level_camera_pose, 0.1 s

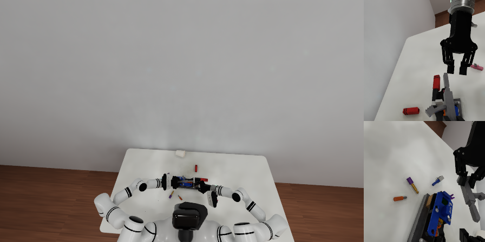R 112 1152 358, -68 64 36, -18 -62 76, 27. L -14 1139 385, 70 63 33, 4 42 -91, 14. Camera 1338, 0 75 66, 100 0 0
R528788340432564536482438576027 L497785346570563533504542409014

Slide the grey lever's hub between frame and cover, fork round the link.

R530787340431562537489441580028 L500783344573561532501546411000
